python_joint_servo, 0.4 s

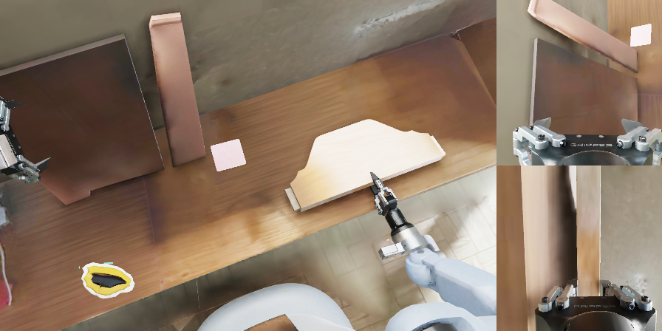R joints -91 31 1 83 -27 -8 52, 360 -464 48, 98 -1 -17, 17 0 98, 30. L joints 120 24 -119 -96 -15 29 74, 570 272 536, 56 -23 -80, -82 1 -57, 103. Camera 166 12 1183, 30 -11 -95, -35 -94 0
right.servo_j([-1.591, 0.548, 0.023, 1.443, -0.470, -0.136, 0.910])
right.gripper.move(0.030)
left.servo_j([2.093, 0.427, -2.071, -1.682, -0.267, 0.499, 1.292])
left.gripper.move(0.103)

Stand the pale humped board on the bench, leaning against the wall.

right.servo_j([-1.400, 0.580, 0.061, 1.415, -0.514, -0.107, 0.711])
right.gripper.move(0.000)
